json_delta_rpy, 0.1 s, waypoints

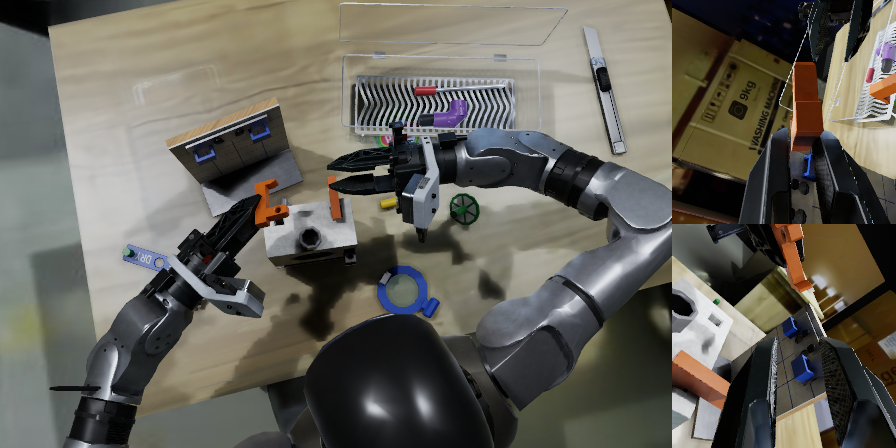R 258 -66 200, 35 94 -2, 62 -21 76, 22. L 262 31 219, 37 -93 -3, -44 -15 -88, 11. Camera 100 19 931, 15 -8 -99, -46 -89 0

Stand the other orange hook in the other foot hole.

{"right": {"position": {"x": 2.8, "y": -4.9, "z": -0.7}, "rotation": {"roll": 0.8, "pitch": 3.6, "yaw": -0.2}}, "left": {"position": {"x": 3.6, "y": 0.6, "z": 1.5}, "rotation": {"roll": 6.2, "pitch": -3.8, "yaw": -0.6}, "grip": 0.00}}
